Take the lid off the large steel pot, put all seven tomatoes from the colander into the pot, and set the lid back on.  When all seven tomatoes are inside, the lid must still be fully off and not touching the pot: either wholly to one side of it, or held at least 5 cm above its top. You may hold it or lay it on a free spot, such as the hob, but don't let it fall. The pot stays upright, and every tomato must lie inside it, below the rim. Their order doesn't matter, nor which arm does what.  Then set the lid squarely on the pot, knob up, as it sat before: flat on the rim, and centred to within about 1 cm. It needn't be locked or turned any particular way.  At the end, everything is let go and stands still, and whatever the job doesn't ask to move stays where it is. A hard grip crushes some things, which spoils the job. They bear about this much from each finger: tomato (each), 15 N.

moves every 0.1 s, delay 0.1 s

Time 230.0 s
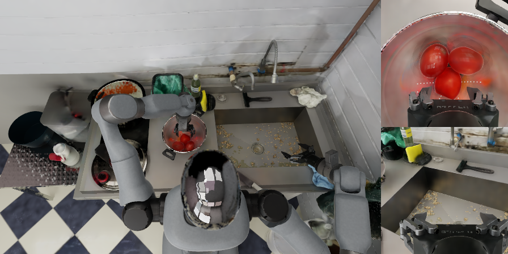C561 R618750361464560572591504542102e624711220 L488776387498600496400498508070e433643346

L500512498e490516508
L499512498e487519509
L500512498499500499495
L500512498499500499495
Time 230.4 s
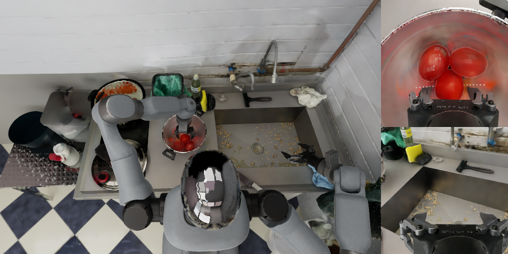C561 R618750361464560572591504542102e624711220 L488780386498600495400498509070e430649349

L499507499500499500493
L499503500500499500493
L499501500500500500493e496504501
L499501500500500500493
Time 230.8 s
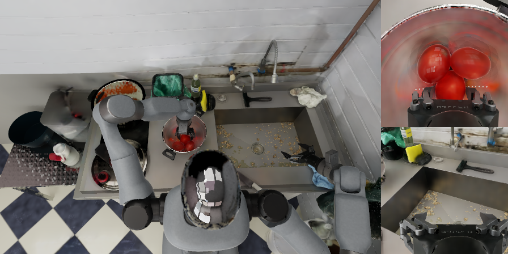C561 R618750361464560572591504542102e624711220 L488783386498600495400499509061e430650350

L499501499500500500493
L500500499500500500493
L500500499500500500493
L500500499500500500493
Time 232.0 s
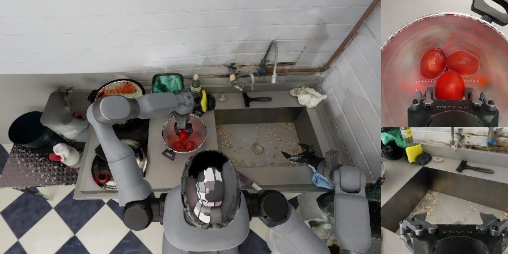C561 R618750361464560572591504542102e624711220 L486770388498600495400498504054e427645345

L484451514507483499500
L473457519507482500500
L465462522507482500500
L459465526507481500500
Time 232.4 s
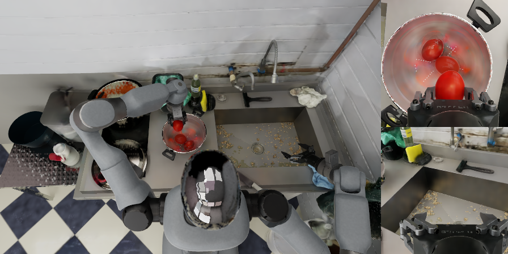C561 R618750361464560572591504542102e624711220 L478751394499600504402499480054e419638335

L458465527507481500500
L457465528507481500500
L456465528507481500500
L456465528507481500500
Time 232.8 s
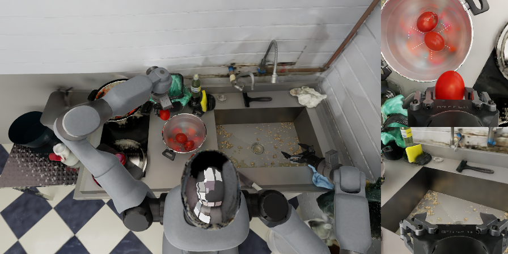C561 R618750361464560572591504542102e624711220 L460738404496599512411502455054e412634326

L457465527507481500500
L457464528507481499500e503488485
L456464528507480499500e507487487
L454463529508480501500
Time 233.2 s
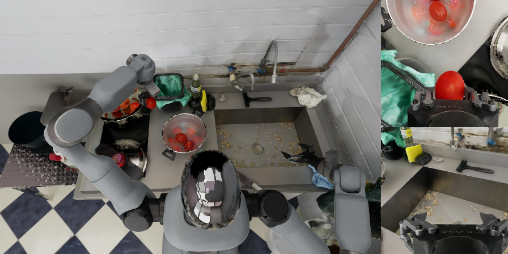C561 R618750361464560572591504542102e624711220 L443725414493598519427508433054e410632320

L455463528507481501500
L456463527507481500500
L456463528508481500500e513492500
L455464527507481500500e517492503
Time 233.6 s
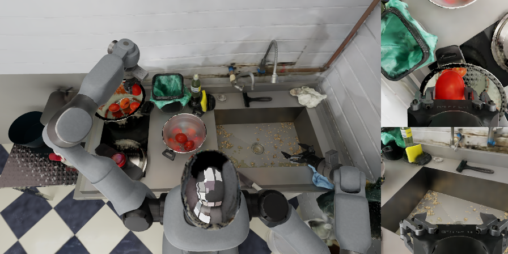C561 R618750361464560572591504542102e624711220 L426712424486596525448514416054e412630319

L454461528507480501500
L458466525507482500500
L465471522506485500500
L480482512504492500500e510498506
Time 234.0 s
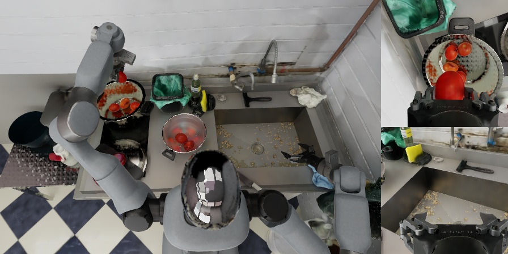C561 R618750361464560572591504542102e624711220 L409699433479594528470521407054e417629322

L493491505502498500500e508496500
L498495501
L499496501
L499497501
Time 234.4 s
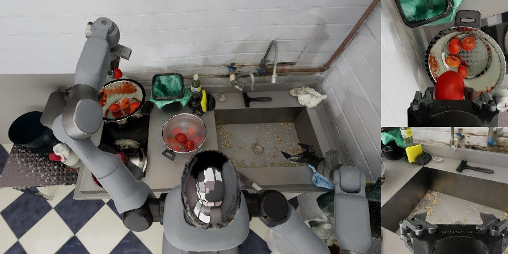C561 R618750361464560572591504542102e624711220 L406696435478593529474523406054e419629324

L499498500
L499498500
L500498500
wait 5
L499512503500497498500e500503505
L495545509499489493500e500513518
L486588513497478489500e499527534
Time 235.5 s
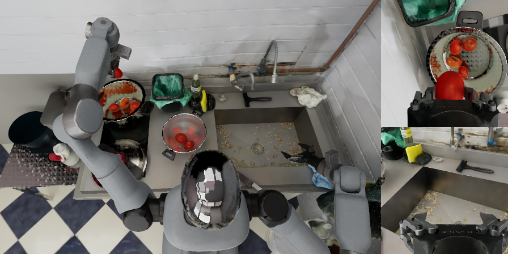C561 R618750361464560572591504542102e624711220 L406699437480593529479525406054e419630326

L472621508495469489500e498540545
L456634496494463492500e498549546
L443631481493461498500e498554543
L438616468493464504500e497553535
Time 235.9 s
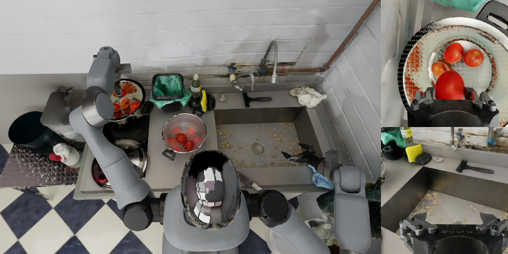C561 R618750361464560572591504542102e624711220 L394747439484597516528520406054e419645342

L446589464494471507500e498543524
L464552472496482506500e499527514
L484519488498494503500e499511505
L496502499
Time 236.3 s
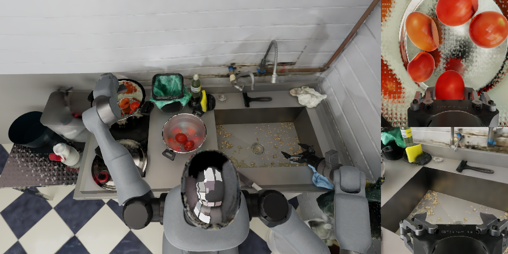C561 R618750361464560572591504542102e624711220 L377779427474597501557516420054e419661351

hold
hold
L500502499
hold
hold
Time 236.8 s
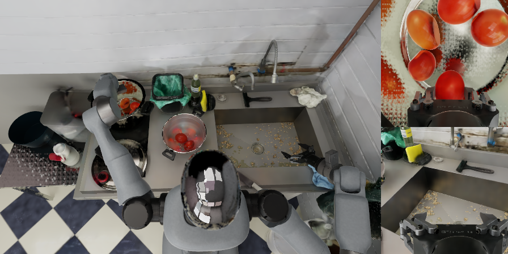C561 R618750361464560572591504542102e624711220 L376779427474596501558517420054e418661351

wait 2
L499505499
L498510499
L498513499
L498512501
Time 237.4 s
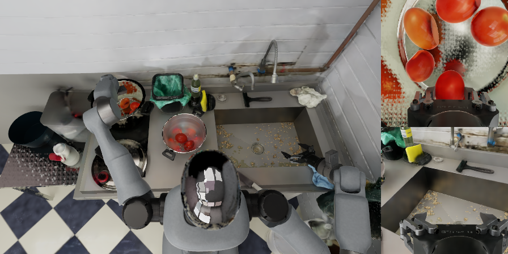C561 R618750361464560572591504542102e624711220 L376781426473596501557516420054e418663352

L499508501500500499514
L500504501501500499513
L502487501501500500509e509490500
L506473500e513481498
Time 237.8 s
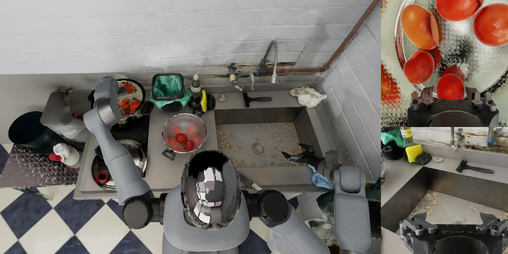C561 R618750361464560572591504542102e624711220 L375783426474597501558516420065e418663352

L507456501500504500500
L509451498500507499500
L516450496501512500500
L525453494501517499500
